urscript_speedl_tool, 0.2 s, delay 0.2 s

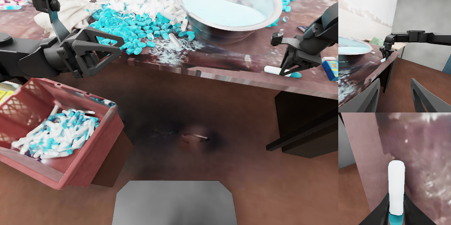R 380 367 369, -11 99 4, 34 0 94, 19. L -111 205 277, 99 -10 11, 8 -22 -97, 48. Base. Camera 384, 0 87 49, 100 0 0

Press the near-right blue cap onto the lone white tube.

speedl(in_tool([0.000, 0.000, 0.000, 0.00, 0.00, 0.02]), a=5) # right
rq_move(133) # right
speedl(in_tool([0.000, 0.000, 0.000, 0.00, 0.00, 0.00]), a=5) # left
rq_move(132) # left
set_base([0.000, 0.000, 0.00])
